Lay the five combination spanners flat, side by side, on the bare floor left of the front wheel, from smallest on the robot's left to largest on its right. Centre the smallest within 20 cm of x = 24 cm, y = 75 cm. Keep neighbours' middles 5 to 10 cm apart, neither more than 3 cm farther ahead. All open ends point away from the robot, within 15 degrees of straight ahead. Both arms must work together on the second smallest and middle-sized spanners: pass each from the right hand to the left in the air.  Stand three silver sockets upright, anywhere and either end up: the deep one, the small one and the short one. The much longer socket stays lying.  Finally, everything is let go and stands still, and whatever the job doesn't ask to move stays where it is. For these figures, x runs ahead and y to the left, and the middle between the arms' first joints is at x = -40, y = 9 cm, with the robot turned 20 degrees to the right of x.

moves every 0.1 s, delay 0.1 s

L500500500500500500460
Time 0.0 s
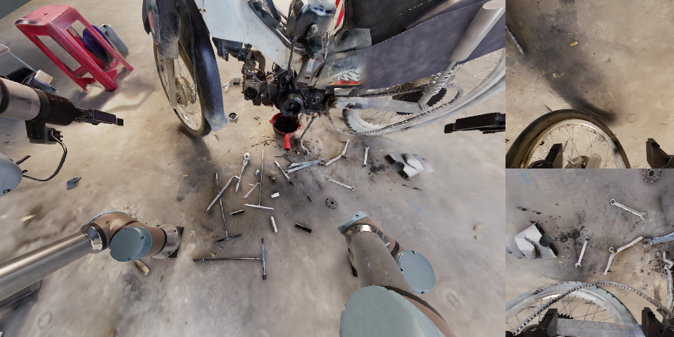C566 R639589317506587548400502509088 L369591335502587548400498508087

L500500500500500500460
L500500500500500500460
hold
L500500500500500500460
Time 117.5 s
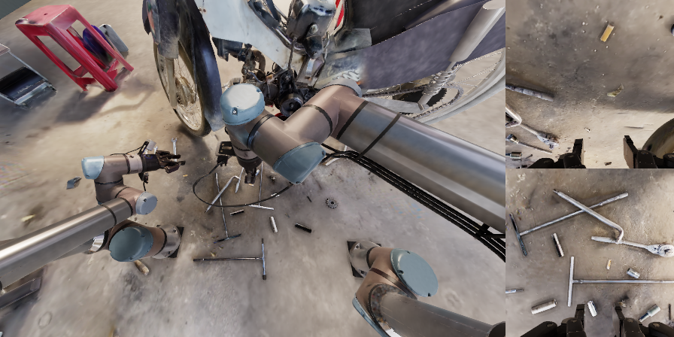C566 R491622299500600500508500600033 L399656333554571546435500576045

L541466467500535500500
L541467467501535499500
L541467467501535499500
L537470470501531499500
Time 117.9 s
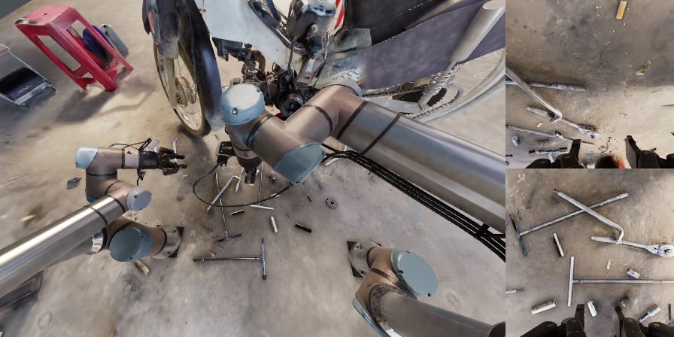C566 R491622299500600500508500600033 L410647324565571526463500593050

L533473473500528500500
L523481481500520500500
L515488488500513500500
L509493494500507500500
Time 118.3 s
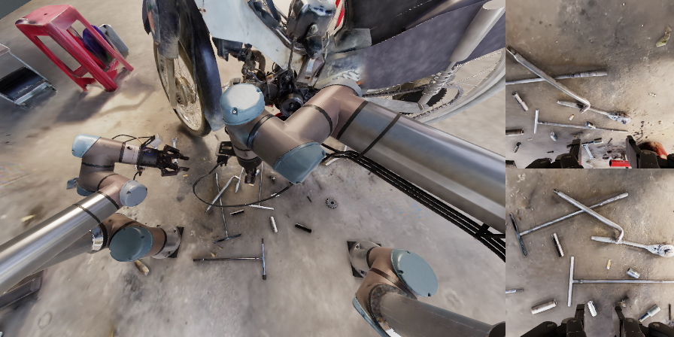C566 R491622299500600500508500600033 L417642319569571513482500598050

L505497497500504500500
L503499499
hold
hold
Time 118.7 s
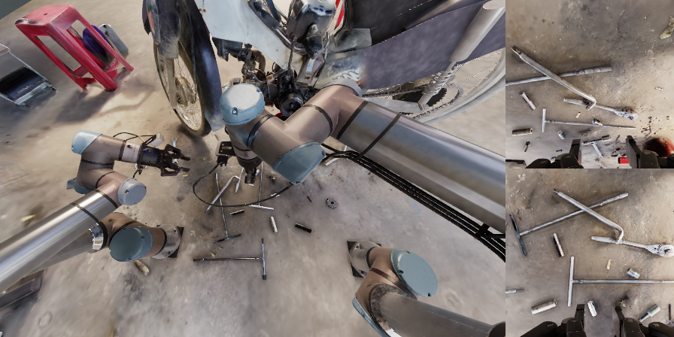C566 R491622299500600500508500600033 L418640318570571509486500599050

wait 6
R501502502
R507508511500498500500
R516518523500496500500
R528530538500494500500
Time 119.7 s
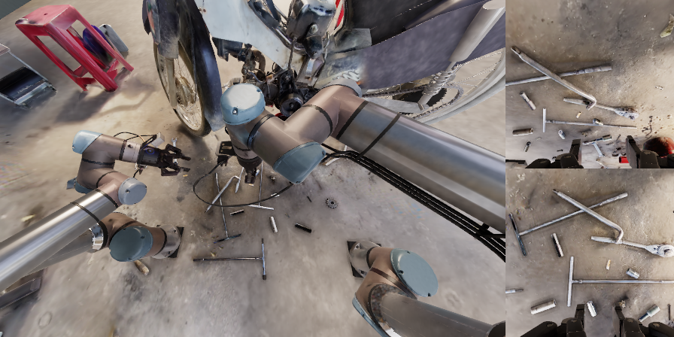C566 R492623299500600500508500600033 L419640318570571509487500599050

R541543552500491500500
R555554563500489500500
R569564570499487500500
R582571572499485500500
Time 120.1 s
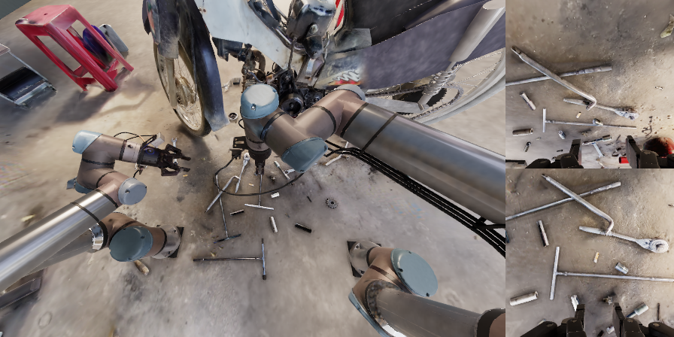C566 R502633313500600501500499600033 L419640318570571509487500599050

R567557555499488500500
R575560552499487500500
R583562548500487500500
R594568547500485500500
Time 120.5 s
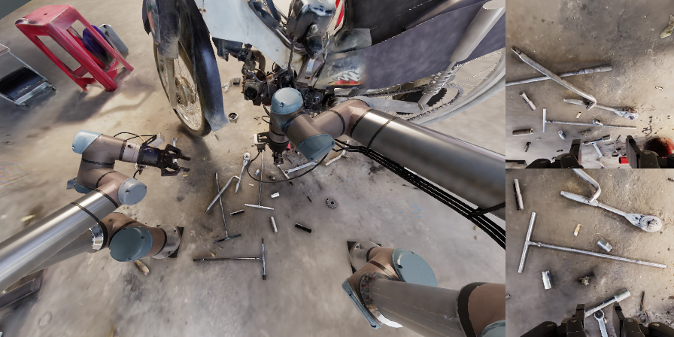C566 R518646327500600500490500599033 L419640318570571509487500599050

R577554535500488500500
R581555530500488500500
R583555524499488500500
R587556520499487500500
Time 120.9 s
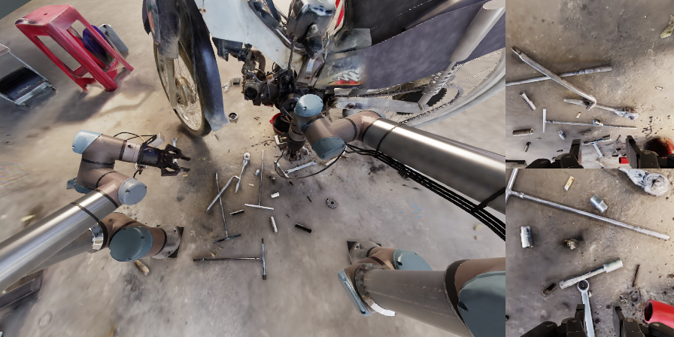C566 R537660337500600500479500598033 L419641318570571509487500599050

R586554515499487500500
R578549509499488500500
R565541504500490500500
R548530501500493500500
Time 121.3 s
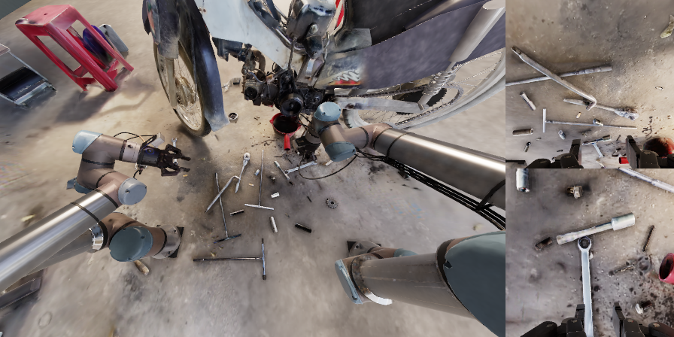C566 R560674342500600500468500595033 L419641318570571509487500599050

R531520500500495500500
R518512499
R510507499
R505504499
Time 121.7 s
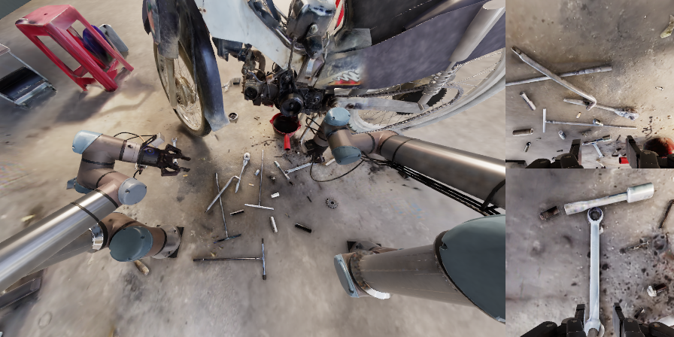C566 R567678342500600500464500593033 L419641318570571509487500599050

R503503499
R501502500
R501502500
hold
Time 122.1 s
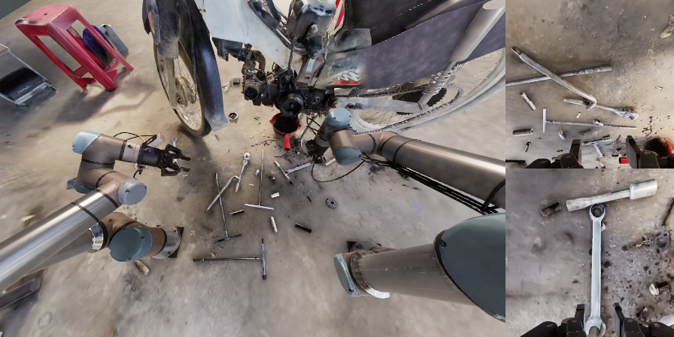C566 R567679342500600500464500593033 L419641318570571509487500599050

hold
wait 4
R502516502
R507547503500501500500
R510562503
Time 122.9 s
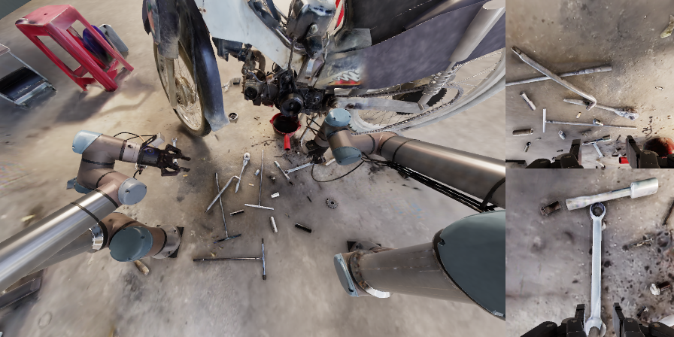C566 R568681343500600500464500593033 L419640318570571509487500599050

R509555502
R506540501
R504523500
R502511500
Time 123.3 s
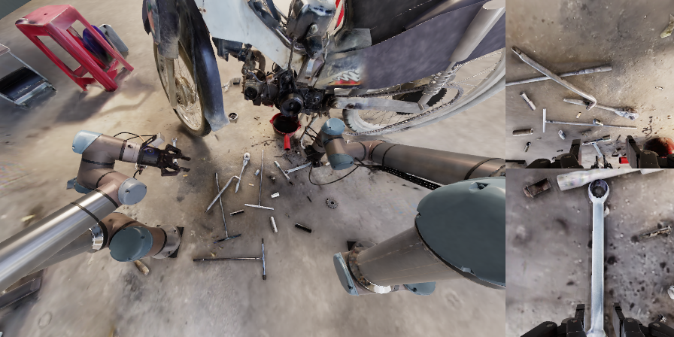C566 R570693343500600500464500593033 L419640318570571509487500599050

R501505500
R501502500
hold
hold
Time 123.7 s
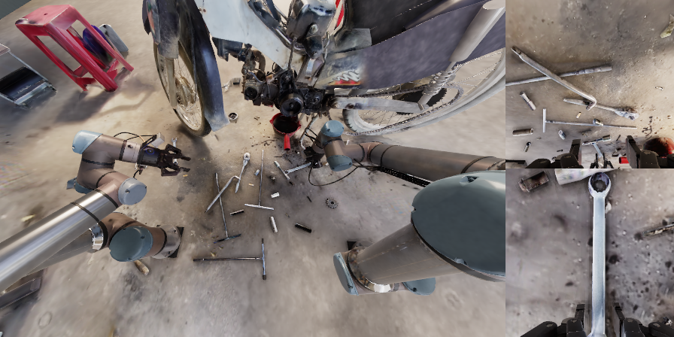C566 R570695343500600500464500593033 L419640318570571509487500599050

hold
hold
R500499500500500500468
R499499500500500500468
R500499500500500500468
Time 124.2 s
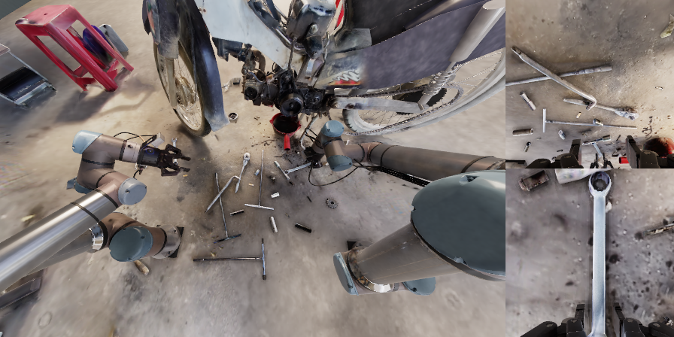C566 R570695343500600500464500593033 L419640318570571509487500599050

hold
R500499500500500500476
R499499500500500500486
R497486500500502500486
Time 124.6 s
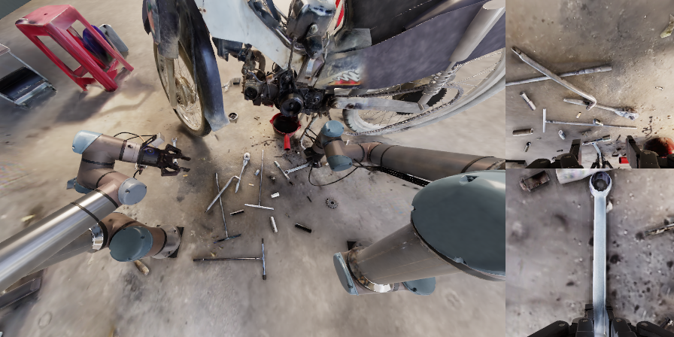C566 R570695343500600500464500593015 L419640318570571509487500599050

R494472499500503500486
R477459494500510500490
R461449489500516500490
R446446483500523500490
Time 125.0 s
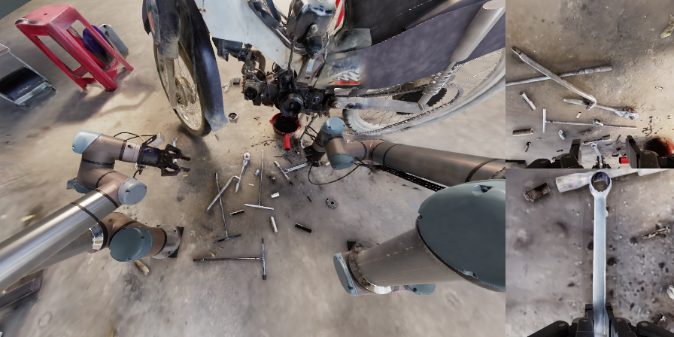C566 R567688342500600499469501595015 L419640318570571509487500599050

R435445480500528500490
R436451479500527500490
R440456481500526500490
R456469486501519500490
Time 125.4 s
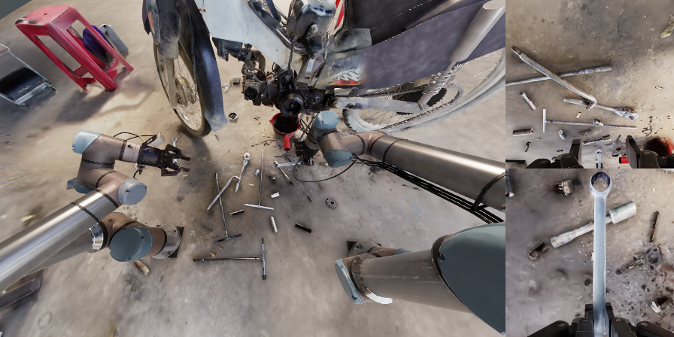C566 R554677338500600499488501599015 L419640318570571509487500599050

R471480491501512500490
R484489495500507500490
R492495497500503500490
R497497499
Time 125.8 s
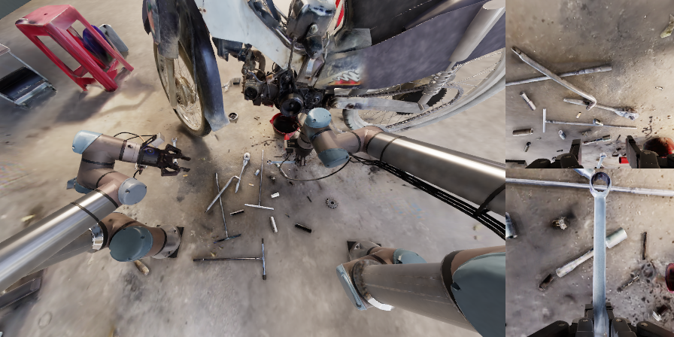C566 R546671335500600500500500600015 L419640318570571509487500599050

hold
hold
hold
hold
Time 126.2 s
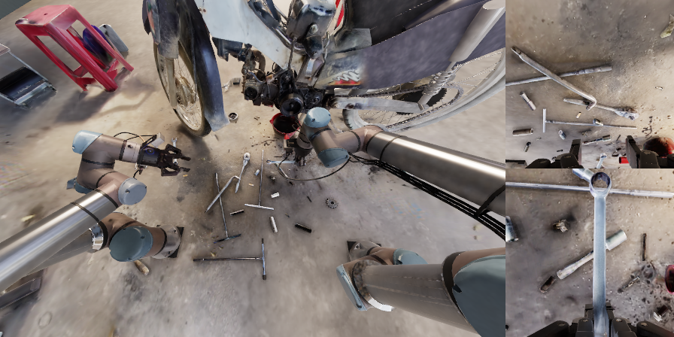C566 R545670335500600500501500600015 L419640318570571509487500599050

hold
R496500501
R482497503500502500490
R462493505500504500490
R436490506500506500490
R410486504500509500490
R385482499500510500490
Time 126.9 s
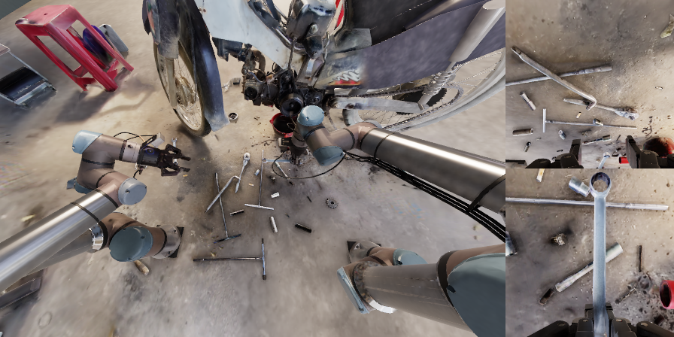C566 R537668336500600500504500600015 L419640318570571509487500599050

R364480489500512500490
R390485488499510499490
R380486476499511499490
R373487463499511499490
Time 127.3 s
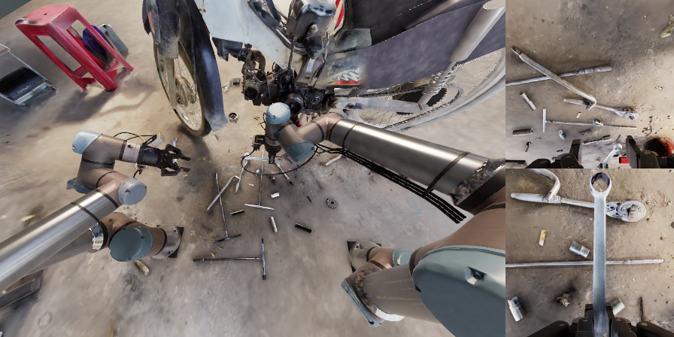C566 R509664334500600500512500599015 L419640318570571509487500599050

R399490467500509500490
R389490455500510500490
R387491445500510500490
R410494454500508500490
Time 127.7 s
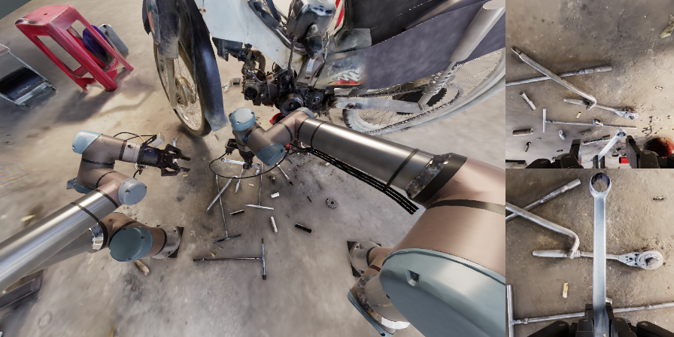C566 R482660326500600500521500598015 L419640318570571509487500599050

R408494445500508500490
R415496443500508500490
R422497443500508500490
R438498452500506499490
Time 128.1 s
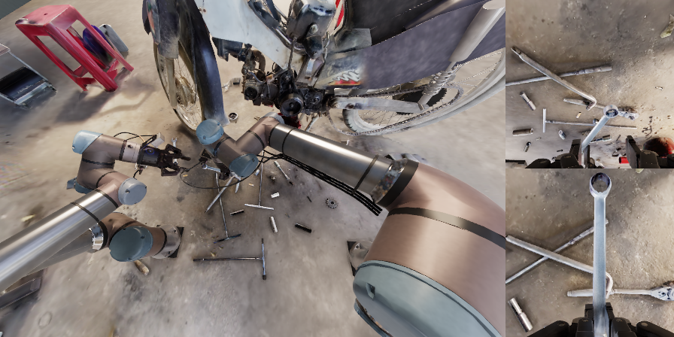C566 R460658312500600500527500596015 L419640318570571509487500599050

R458500466500504499490
R476501479
R488502489
R494502494
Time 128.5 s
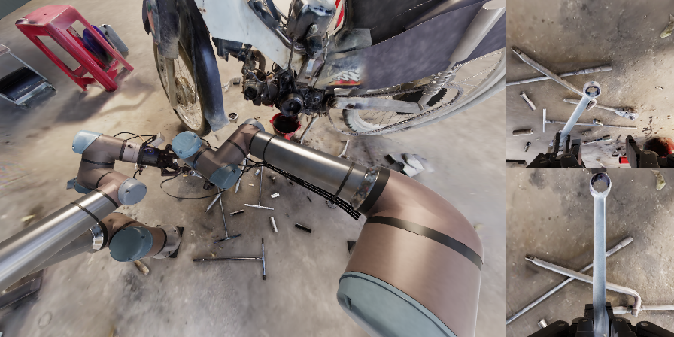C566 R448657303500600500531500595015 L419640318570571509487500599050

R497503497
R499503499
R500503500
R500502500
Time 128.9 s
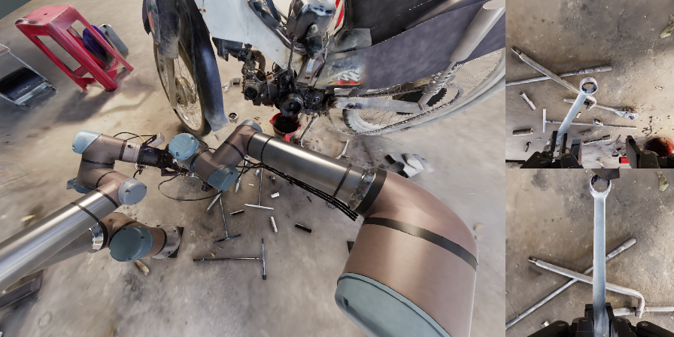C566 R447657302500600500532500595015 L419640318570571509487500599050

hold
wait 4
L504505497500504500500
L516519490500514501500
L530536479500526501500
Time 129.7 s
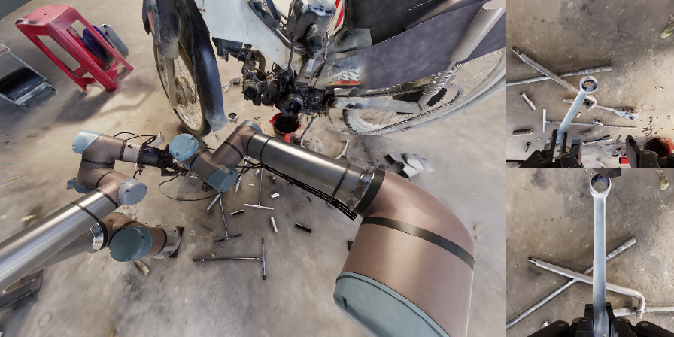C566 R447658302500600500532500595015 L419641318570571508489500599050

L541551468500537501500
L545557462500541499500
L538551464500537499500
L527536473500527498500
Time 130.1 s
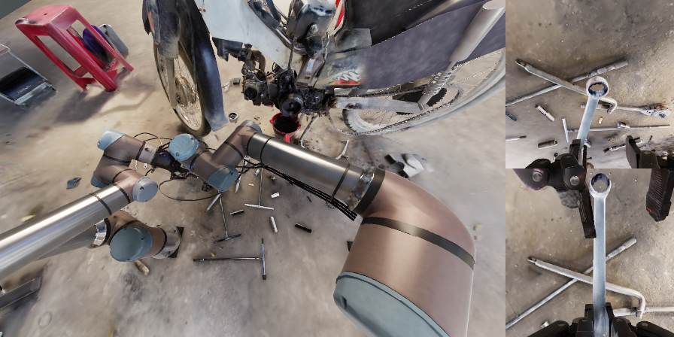C566 R447658302500600500532500595015 L427651312569572491514500599050

L516522482500516499500
L508512489499509499500
L504506494499504500500
L502503497
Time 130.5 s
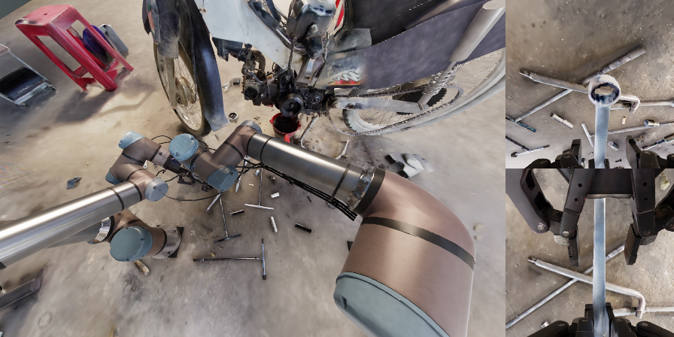C566 R447658302500600500532500595015 L433658307567571479531500595050

L501502498
hold
hold
hold
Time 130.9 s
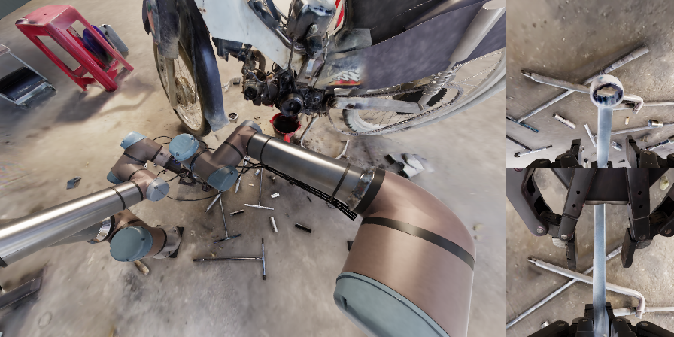C566 R447658302500600500532500595015 L433659307567571477532501595050

L500499500500500500460
L500499501500500500460
L500499501500500500460
hold
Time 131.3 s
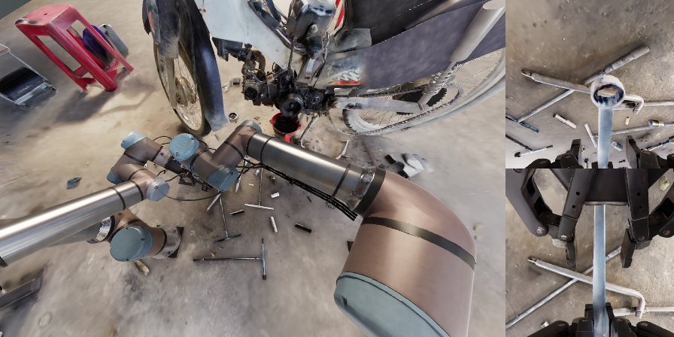C566 R447658302500600500532500595015 L433659306567571477532501595044

L500499501501500500461
L500500500501500500475
L500500500501500500486
L500500500501500500486
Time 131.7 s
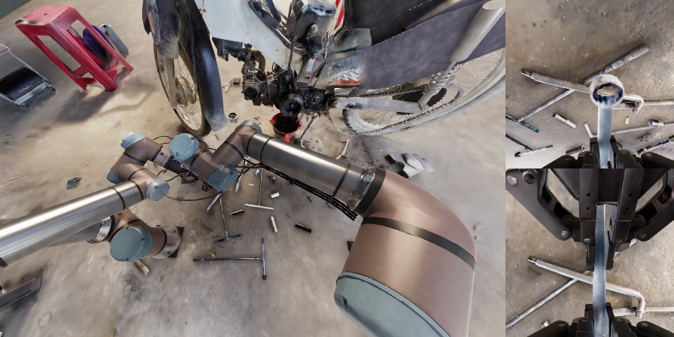C566 R447658302500600500532500595015 L433658307567571477532500595013

L500501500500500500486
hold
hold
hold
R500501500499500500518
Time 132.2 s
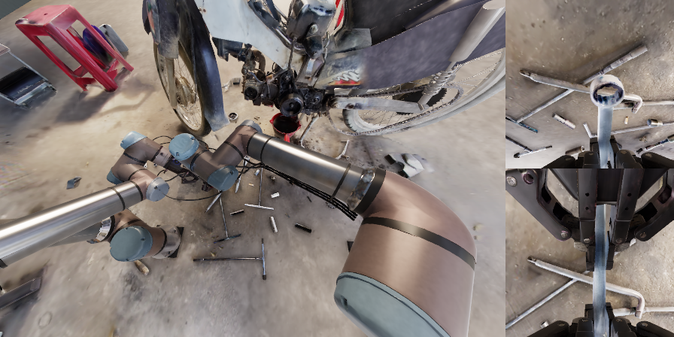C566 R447658302500600500532500595015 L433658307567571478532500595013

R500500500499500500518
R500500500499500500518
R500500500500500500518
R505487498500500500518
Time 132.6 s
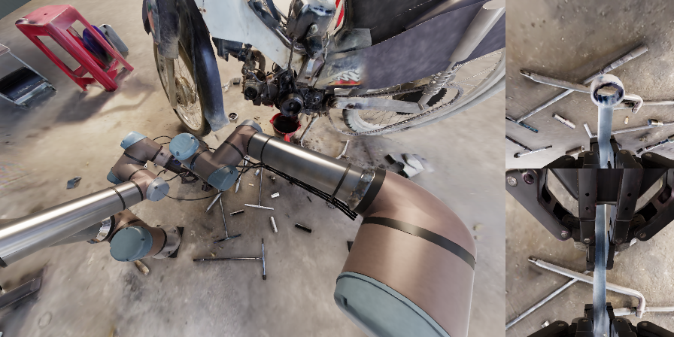C566 R447658302500600500532500595024 L433658307567571477532500595013

R511474498
R521464496500502499508
R529458495499504498508
R526467496499503498508
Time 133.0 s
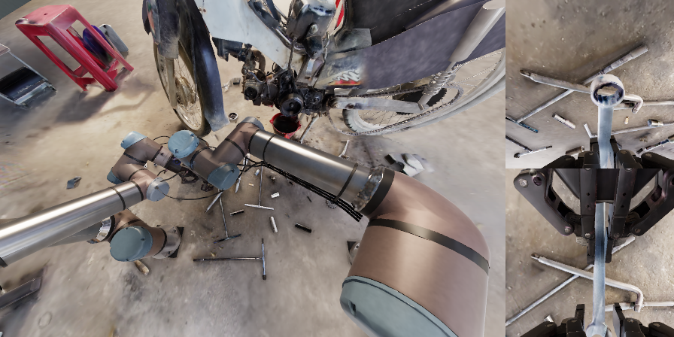C566 R450652301501600499532500595034 L433659307567571477532500595013

R519477497500503498507
R512487499
R506493500
R504496500
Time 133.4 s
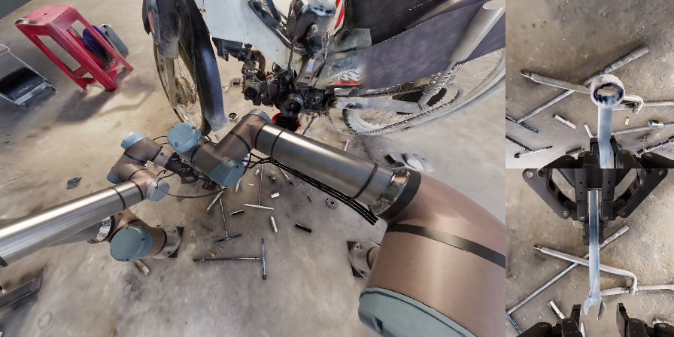C566 R454647300502600499534500594041 L433659307567571477532500595013

R502498501
R501499501
hold
hold
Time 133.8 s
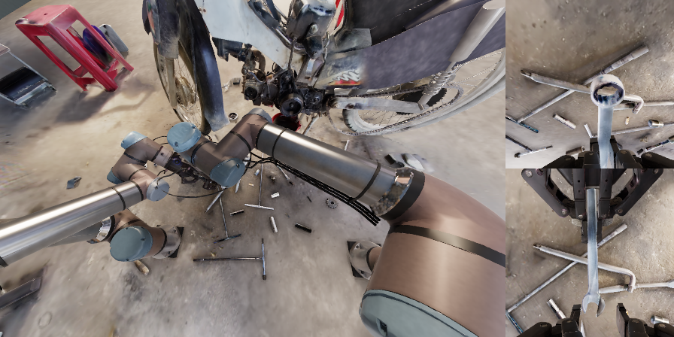C566 R455646300502600499535500594041 L433659307567571477532500595013

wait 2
L495498505500496500490
L483492517501487501490
L463484534501474503490
L439475550501459504490
L415466561500445504490
L395459565500435502490
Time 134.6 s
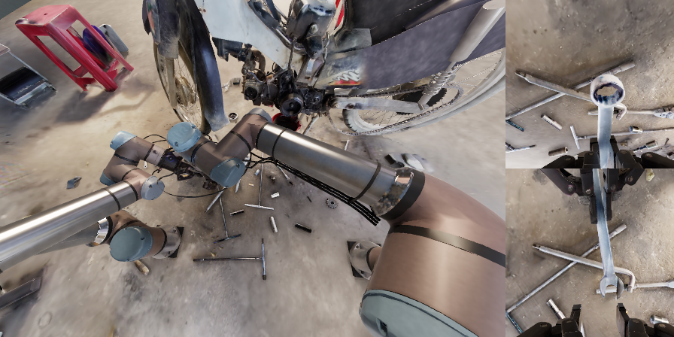C566 R455646301502600499535500594041 L426655314569572490514500599013

L413466549500447501490
L405463543501445499490
L404463534501447498490
L406463527501449497490
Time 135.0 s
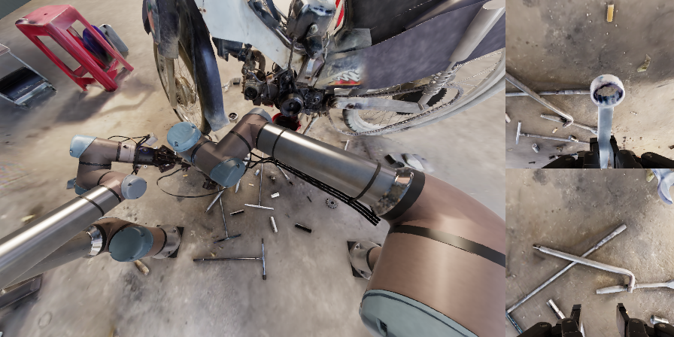C566 R455646301502600499535500594041 L403646327564573523467500594013

L420469519501457497490
L444478511501470497490
L466487505501482498490
L482494502501490499490
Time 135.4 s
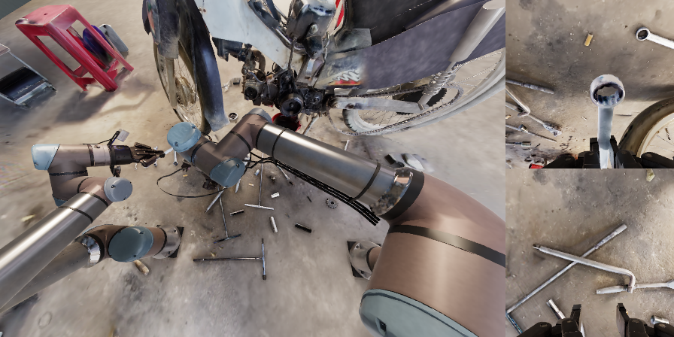C566 R455646301502600499535500594041 L384638332553571546435500576013

L491498500500495500490
L495500500
L497501499
L499501499
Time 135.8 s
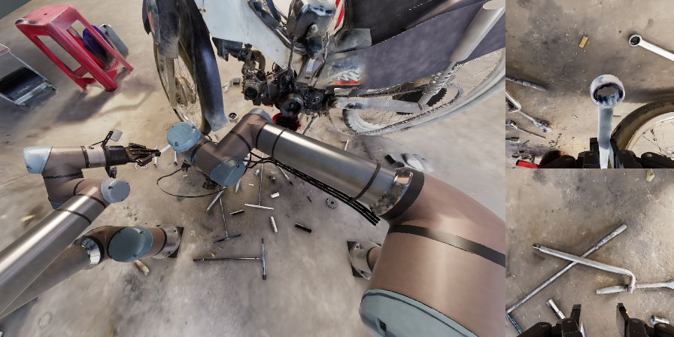C566 R455646301502600499535500594041 L380637332551571549430500572013

hold
hold
hold
L500502502
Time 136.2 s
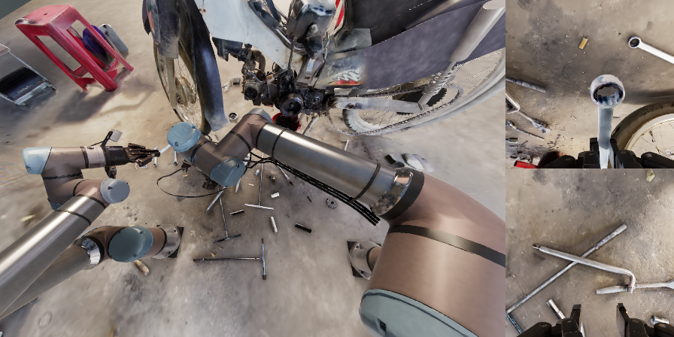C566 R455646301502600499535500594041 L380637332550571549430500571013

L496508509499497500490
L491517519498493501490
L484527531497487502490
L477539542496482503490
L471549551495477504490
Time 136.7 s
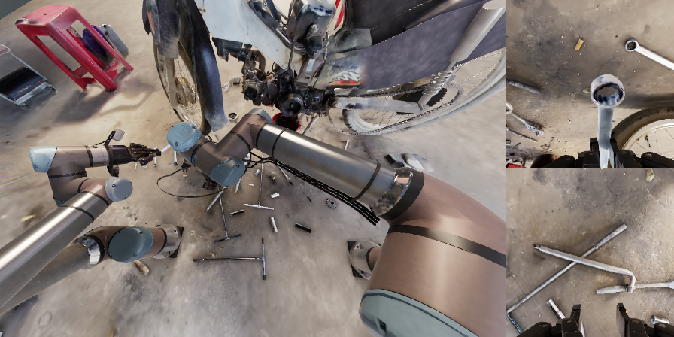C566 R455646301502600499535500594041 L378640336547572551426501568013

L466559556495472504490
L461566559495468504490
L457572558496464504490
L453575555498461503490
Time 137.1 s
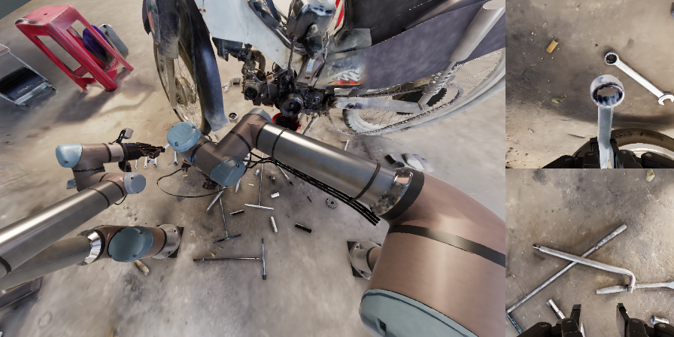C566 R455646301502600499535500594041 L370654348533576556413501550013

L451576549500460503490
L450574542502459502490
L451570533504460501490
L452565524506462500490
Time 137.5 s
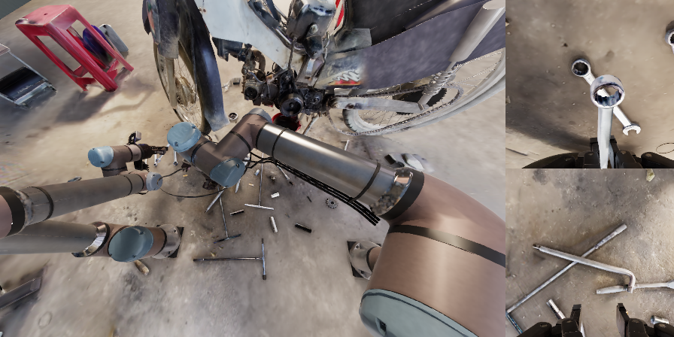C566 R455646301502600499535500594041 L358672361511577562402499519013

L455558516507464499490
L459550509507468499490
L464542504507472499490
L471533501507477499490
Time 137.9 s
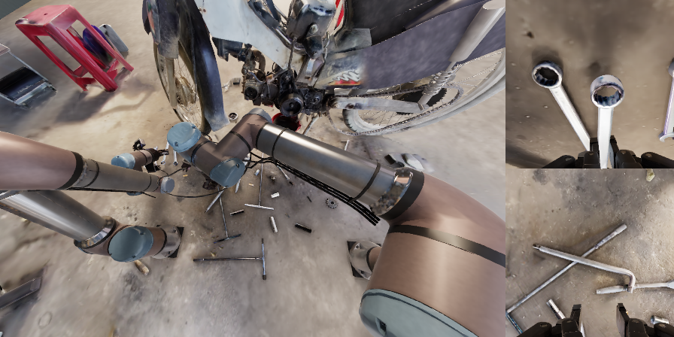C566 R455646301502600499535500594041 L347687365491574566401498489013

L479523499505484499490
L486515499504489500490
L492508499502494500490
L496504500501497500490
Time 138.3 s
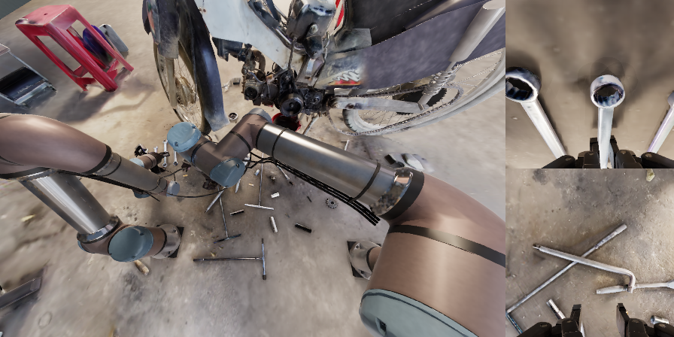C566 R455646301502600499535500594041 L341693365481571568404500473013

L498502500
hold
hold
hold
